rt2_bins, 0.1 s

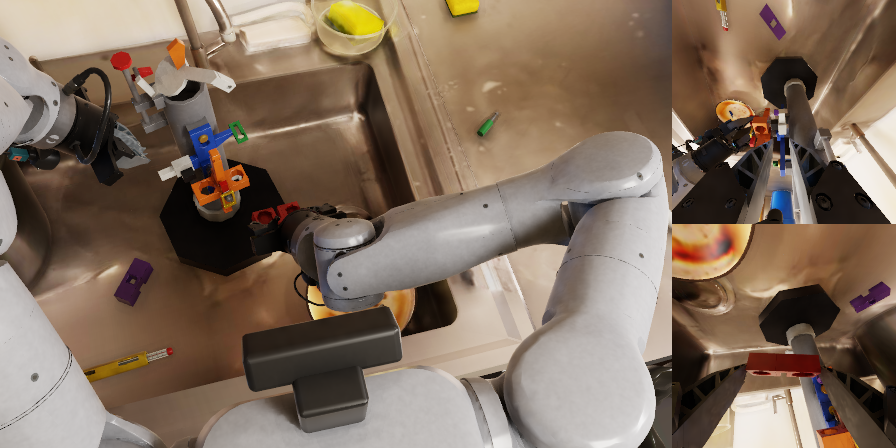R 411 5 163, 67 29 -69, -21 96 21, 73. L 464 165 325, 12 -47 -87, 97 25 0, 18. Camera -71 19 1115, 43 -9 -90, -21 -98 0

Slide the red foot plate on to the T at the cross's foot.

0 127 137 128 119 125 129 156 128 128 128 128 128 128 199
